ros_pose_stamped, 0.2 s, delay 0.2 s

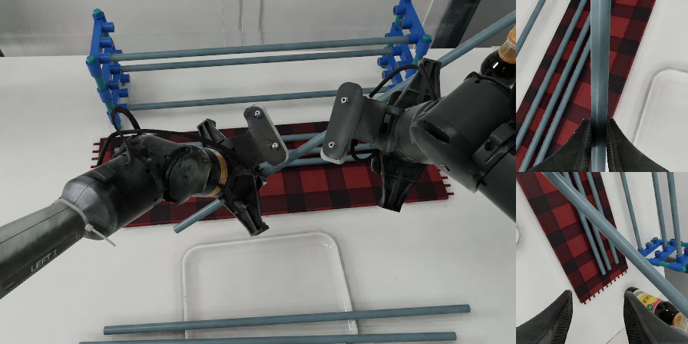R 340 -167 274, 57 -6 -82, 78 -28 56, 42. L 353 0 165, 43 -44 -79, -87 -42 -24, 12. Camera 11 12 717, 54 -3 -84, -3 -100 1
right_pose: {position: {x: 0.3399, y: -0.1666, z: 0.2742}, orientation: {x: 0.768, y: 0.565, z: 0.222, w: 0.204}}
right_gripper: {position: 0.0417}
left_pose: {position: {x: 0.3530, y: -0.0004, z: 0.1653}, orientation: {x: 0.781, y: -0.535, z: 0.316, w: 0.062}}
left_gripper: {position: 0.0119}

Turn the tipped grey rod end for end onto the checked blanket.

right_pose: {position: {x: 0.3354, y: -0.1598, z: 0.2933}, orientation: {x: 0.885, y: 0.340, z: 0.310, w: 0.068}}
right_gripper: {position: 0.0422}
left_pose: {position: {x: 0.3177, y: 0.0008, z: 0.1770}, orientation: {x: 0.826, y: -0.465, z: 0.295, w: 0.120}}
left_gripper: {position: 0.0000}
